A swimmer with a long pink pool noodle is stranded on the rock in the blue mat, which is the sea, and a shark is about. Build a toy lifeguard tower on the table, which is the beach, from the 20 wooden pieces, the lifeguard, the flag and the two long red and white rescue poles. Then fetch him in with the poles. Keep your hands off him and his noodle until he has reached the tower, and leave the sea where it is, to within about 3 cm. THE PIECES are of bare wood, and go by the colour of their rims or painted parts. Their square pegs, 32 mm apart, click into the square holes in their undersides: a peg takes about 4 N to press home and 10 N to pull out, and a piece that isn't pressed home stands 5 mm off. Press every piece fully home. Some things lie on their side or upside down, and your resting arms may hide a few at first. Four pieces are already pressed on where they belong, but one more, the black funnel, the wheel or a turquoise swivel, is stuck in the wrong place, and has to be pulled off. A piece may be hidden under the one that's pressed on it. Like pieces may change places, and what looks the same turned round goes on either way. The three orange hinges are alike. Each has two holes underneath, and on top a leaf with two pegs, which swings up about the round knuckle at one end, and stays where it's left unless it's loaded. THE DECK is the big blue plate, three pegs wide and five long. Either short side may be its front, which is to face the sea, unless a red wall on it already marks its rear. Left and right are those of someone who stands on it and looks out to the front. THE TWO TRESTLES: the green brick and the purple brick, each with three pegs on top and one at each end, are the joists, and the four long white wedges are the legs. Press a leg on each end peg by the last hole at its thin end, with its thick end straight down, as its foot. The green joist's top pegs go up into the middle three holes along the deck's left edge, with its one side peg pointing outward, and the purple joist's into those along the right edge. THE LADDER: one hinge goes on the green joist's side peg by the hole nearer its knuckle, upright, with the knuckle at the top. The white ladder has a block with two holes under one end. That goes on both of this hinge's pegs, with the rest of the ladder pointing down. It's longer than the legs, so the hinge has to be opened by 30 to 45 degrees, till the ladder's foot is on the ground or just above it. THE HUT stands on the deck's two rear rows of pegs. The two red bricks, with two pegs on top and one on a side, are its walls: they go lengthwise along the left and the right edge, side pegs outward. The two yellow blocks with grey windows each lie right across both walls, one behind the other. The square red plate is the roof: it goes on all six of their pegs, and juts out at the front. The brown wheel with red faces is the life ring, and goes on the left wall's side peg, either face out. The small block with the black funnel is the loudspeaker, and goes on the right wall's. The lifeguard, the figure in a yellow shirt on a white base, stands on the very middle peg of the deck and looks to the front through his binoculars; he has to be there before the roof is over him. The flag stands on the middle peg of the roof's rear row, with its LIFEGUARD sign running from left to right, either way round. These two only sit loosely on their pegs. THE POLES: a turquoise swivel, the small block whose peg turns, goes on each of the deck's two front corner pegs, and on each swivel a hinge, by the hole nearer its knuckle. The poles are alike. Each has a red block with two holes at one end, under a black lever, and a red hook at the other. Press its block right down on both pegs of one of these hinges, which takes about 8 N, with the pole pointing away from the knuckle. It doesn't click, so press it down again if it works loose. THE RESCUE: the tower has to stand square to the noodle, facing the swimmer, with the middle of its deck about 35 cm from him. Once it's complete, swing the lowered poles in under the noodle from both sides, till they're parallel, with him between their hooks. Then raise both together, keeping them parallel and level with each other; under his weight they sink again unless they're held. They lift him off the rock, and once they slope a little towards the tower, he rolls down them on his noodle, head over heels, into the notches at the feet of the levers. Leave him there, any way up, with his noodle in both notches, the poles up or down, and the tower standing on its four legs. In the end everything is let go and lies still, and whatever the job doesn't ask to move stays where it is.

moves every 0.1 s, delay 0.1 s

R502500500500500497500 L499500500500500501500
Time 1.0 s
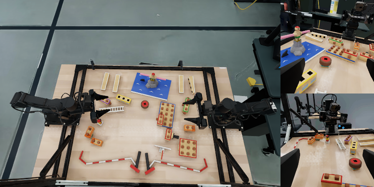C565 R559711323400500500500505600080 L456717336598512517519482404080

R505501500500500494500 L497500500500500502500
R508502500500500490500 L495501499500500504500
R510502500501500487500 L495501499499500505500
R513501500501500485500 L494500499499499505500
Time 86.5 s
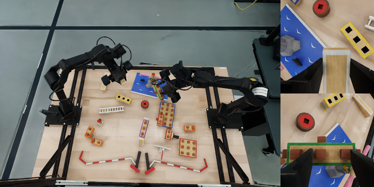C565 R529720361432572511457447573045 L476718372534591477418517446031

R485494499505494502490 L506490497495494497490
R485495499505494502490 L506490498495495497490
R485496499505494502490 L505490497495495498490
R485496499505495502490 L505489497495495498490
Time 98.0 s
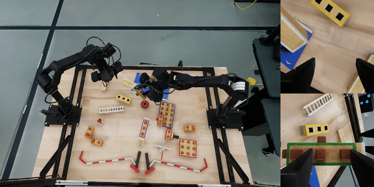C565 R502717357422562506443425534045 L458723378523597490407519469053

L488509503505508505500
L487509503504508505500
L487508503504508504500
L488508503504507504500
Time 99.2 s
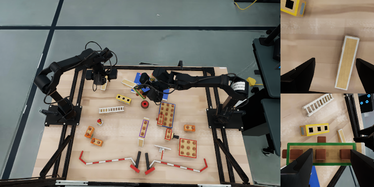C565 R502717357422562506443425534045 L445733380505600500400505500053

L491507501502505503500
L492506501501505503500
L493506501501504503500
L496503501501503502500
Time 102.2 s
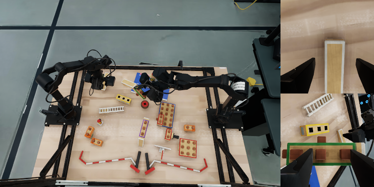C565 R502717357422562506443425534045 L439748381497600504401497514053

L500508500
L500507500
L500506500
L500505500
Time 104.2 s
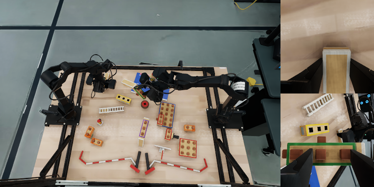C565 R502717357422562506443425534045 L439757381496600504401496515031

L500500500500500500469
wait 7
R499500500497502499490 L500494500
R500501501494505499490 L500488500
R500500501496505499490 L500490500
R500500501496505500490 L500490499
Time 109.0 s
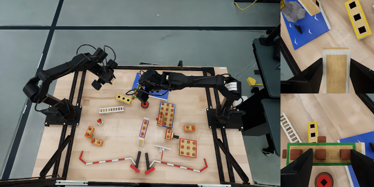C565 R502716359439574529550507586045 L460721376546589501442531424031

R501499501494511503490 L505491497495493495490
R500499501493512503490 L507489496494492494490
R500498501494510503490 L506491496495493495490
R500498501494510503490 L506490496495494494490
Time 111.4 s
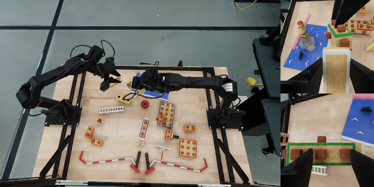C565 R502713361451575545585552507045 L473702366576564490492494401031

R500500500498504502490 L504499498
R500499500499503501490 L505502499
R500499500499502501490 L505502499499500499490
R500499500499502501490 L504503499
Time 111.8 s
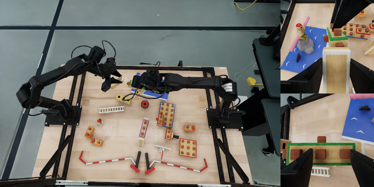C565 R502712362451574546584554501045 L475701366578562489493492401031

R500500500499502501490 L504502499
R500500500499502501490 L504502499
R501499500499502501490 L504502499499499500490
R501499500499502501490 L504502499
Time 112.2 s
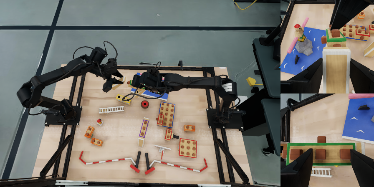C565 R502712362452574546583556498045 L477702365578562489493491401031

R500500500499503501490 L504502499
L504502500
R500500500499502501490 L504503500499500499490
R500499500499502501490 L504502499
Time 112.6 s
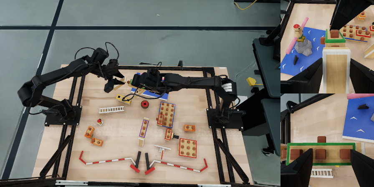C565 R502712362452574547582557495045 L478703365578561489494490401031

L503501499
hold
hold
hold
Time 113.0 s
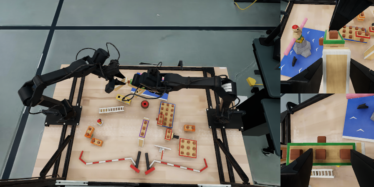C565 R502712362452574547582557493045 L479704364578561488494489401031

hold
L500499501500499499490
L501498501500498498490
L503500500
L503501500
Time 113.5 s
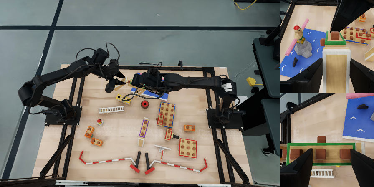C565 R502712362452574547582557493045 L480703365580560490495489401031

L503502500
L504502499
L504502500
L503503500
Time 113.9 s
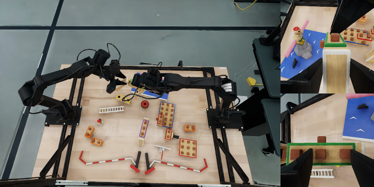C565 R502712362452574547582557493045 L481704365580559490495489401031

L503503499
L504503500
L503502500
hold
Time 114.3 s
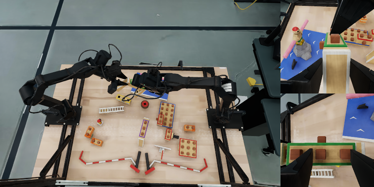C565 R503712362453574547582557493045 L482705365580559490495489401031

hold
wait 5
L502502499
L504503500
R499498499500500501490 L504503499499501500490
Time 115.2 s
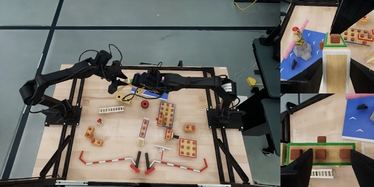C565 R503712362453575547582556493045 L483705365580560490495489401031

R498495499 L502503499
R498495500500500502490 L501502499
R497493499501500503490 L500503499
R497493499500500503490 L500504499499500501490
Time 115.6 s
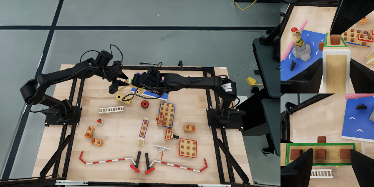C565 R503712362453575547582556493045 L484706364580559489495489401031

R497492499500500503490 L500503499
R497492500 L500503499
R497493499 L500503499
R498496499 L500502499
R499497500500500501490 L499501499
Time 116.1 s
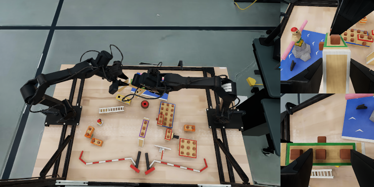C565 R503712362453574548582557493045 L484706364580559489495489401031

R500498500 L499500500
R499499500500500500490 L499500500
R500500500 L499499500
R501501500 L499499500501500500490
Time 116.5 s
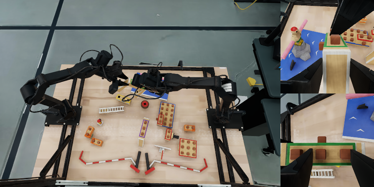C565 R503712362453574548582557492045 L484706364580559489495488401031

R501502500500500499490
hold
hold
hold
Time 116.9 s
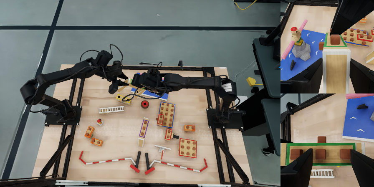C565 R503712362453574547582557492045 L484706364580560489495489401031

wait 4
L500500501500500500514
L500500500500500500512
L500500500500500500510
hold
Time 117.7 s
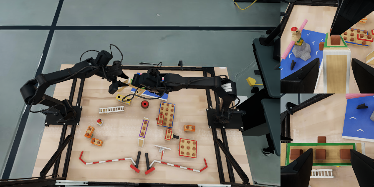C565 R503712362453574547582557492045 L483706364580560489495489401042

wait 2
L495497501
L490493501
L489492501
L488493500
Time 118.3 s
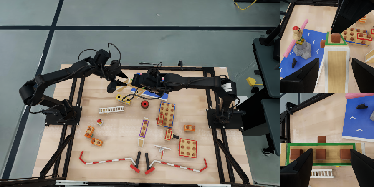C565 R503712362453574547582557492045 L481704365580560489495489401042

L487493499499500501500
L487492500
L487492500500500501500
L487493499500500501500
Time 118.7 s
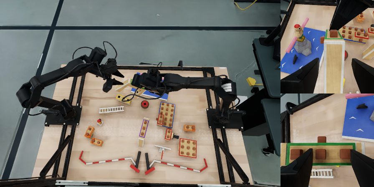C565 R503712362453574547582557492045 L476701365579560489495488401042

L491495499
L492500495498499504500
L492503492496499507500
L491505489496499509500
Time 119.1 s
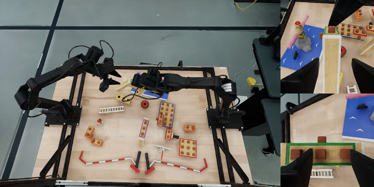C565 R503712362453574547582557492045 L472700364577563488496486401042

L491505489496499508500
L494503493498499505500
L496504494498499505500
L495507492498499507500
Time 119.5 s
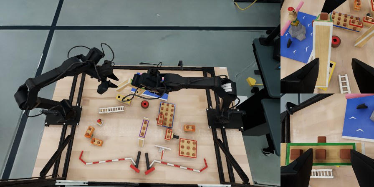C565 R503712362453574547582557492045 L469702360570570486499482402042

L494509489497499509500
L494509489497499509500
L496505493498499506500
L496506493498499506500
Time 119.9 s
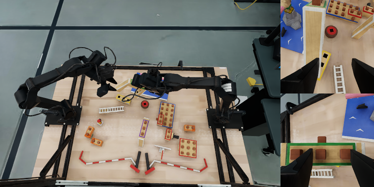C565 R503712362453574547582557492045 L467704356562577484502478402042

L495508492499499507500
L493510490499499508500
L493510490498499509500
L494508493498500507500
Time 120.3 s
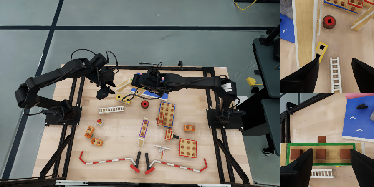C565 R503712362453574547582557492045 L465708352553583483506477403042

L494508494499500506511
L493510493500499507511
L492511491500499508507
L491511492500499508500
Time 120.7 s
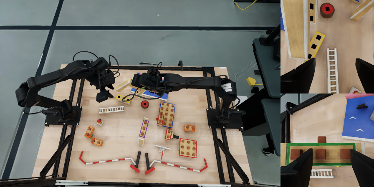C565 R503712362453574547582557492045 L463711350546587483508477403052

L492510492500500508500
L492510493500500508500
L491511494500500507500
L491512494501500507500
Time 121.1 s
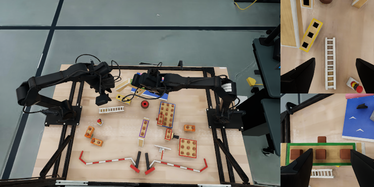C565 R503712362453574547582557492045 L460715347537591483510478403052

L491511494501499508500
L491511494501499508500
L493508496500500505500
L493509496501500505500
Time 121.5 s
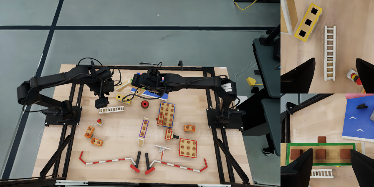C565 R503712362453574547582557492045 L456719344528595485513481403052

L492510496502500506500
L490511495502501507500
L490511496501500507500
L490511495502500506500
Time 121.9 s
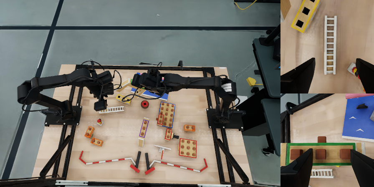C565 R503712362453574547582557492045 L453722343520597487514484402052

L491510496502500506500
L492510497502500505500
L492511498502500505500
L490513497502501506500
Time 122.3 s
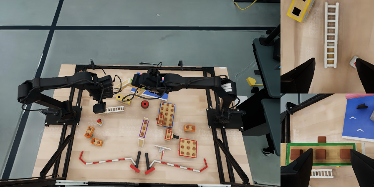C565 R503712362453574547582557492045 L450726341512599489515487402052

L491511497502501506500
L491511497502500505500
L493510498502500504500
L493509498502500504500
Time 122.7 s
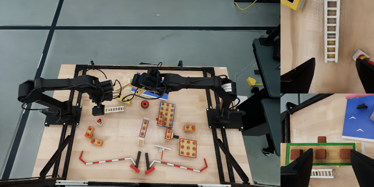C565 R503712362453574547582557492045 L446731340504600492515492401052

L496505499501500503500
L497506499
L498507500501500501500
L498507500
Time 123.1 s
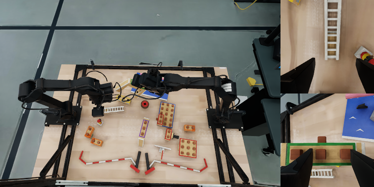C565 R503712362453574547582557492045 L445733339501600493514493401052

L498507500501500501500
L498506500
L498506500500500501500
L499505500
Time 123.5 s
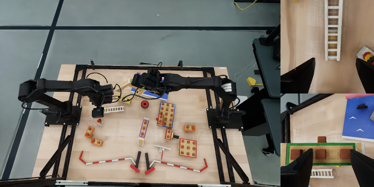C565 R503712362453574547582557492045 L444736339500600494514494401052

L499505500501500501500
L499505500
L498505500
L498505500500500501500
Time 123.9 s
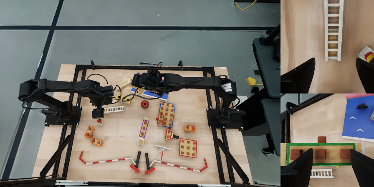C565 R503712362453574547582557492045 L443738339499600495514495401052

L499505500
L499505500501500501500
L499505500
L499505499
